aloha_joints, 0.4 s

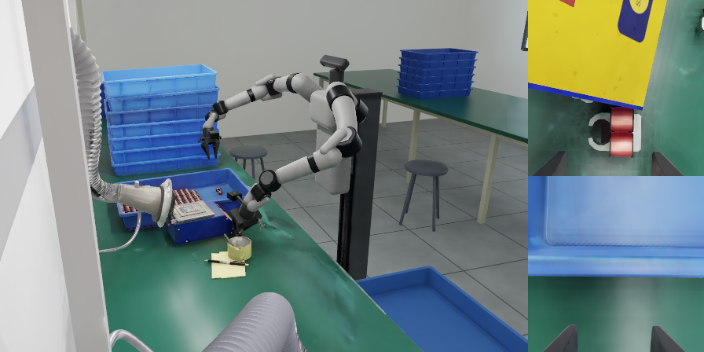R joints -38 77 -42 -83 14 -18 -75, 418 -385 135, -2 42 -91, 100 5 0, 30. L joints -42 56 -59 -94 21 20 -43, 455 194 36, 15 -46 -87, -95 -30 0, 34. Camera 890 1714 818, -31 -89 -34, -94 33 0
[-0.732, 0.979, -1.028, -1.639, 0.374, 0.355, -0.742, 0.38, -0.667, 1.349, -0.725, -1.444, 0.249, -0.318, -1.308, 0.34]

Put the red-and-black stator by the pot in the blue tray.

[-0.709, 0.942, -1.022, -1.613, 0.357, 0.346, -0.728, 0.40, -0.667, 1.349, -0.725, -1.444, 0.249, -0.318, -1.308, 0.34]
